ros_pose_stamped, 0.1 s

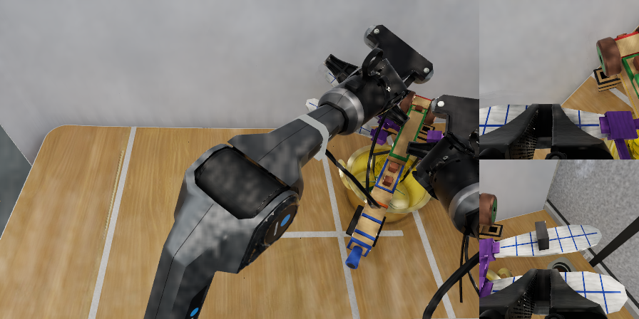R 314 -332 191, 55 -61 -57, -55 -78 31, 12. L 468 -186 187, 69 -27 -68, -59 -75 -30, 11. Camera -51 43 661, 60 0 -80, 0 -100 0
right_pose: {position: {x: 0.3135, y: -0.3321, z: 0.1911}, orientation: {x: 0.863, y: -0.201, z: 0.378, w: 0.268}}
right_gripper: {position: 0.0116}
left_pose: {position: {x: 0.4681, y: -0.1865, z: 0.1868}, orientation: {x: -0.844, y: 0.356, z: -0.401, w: 0.011}}
left_gripper: {position: 0.0115}

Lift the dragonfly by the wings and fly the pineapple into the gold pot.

right_pose: {position: {x: 0.3128, y: -0.3331, z: 0.1822}, orientation: {x: 0.862, y: -0.206, z: 0.378, w: 0.267}}
right_gripper: {position: 0.0000}
left_pose: {position: {x: 0.4681, y: -0.1865, z: 0.1764}, orientation: {x: -0.845, y: 0.354, z: -0.400, w: 0.008}}
left_gripper: {position: 0.0000}
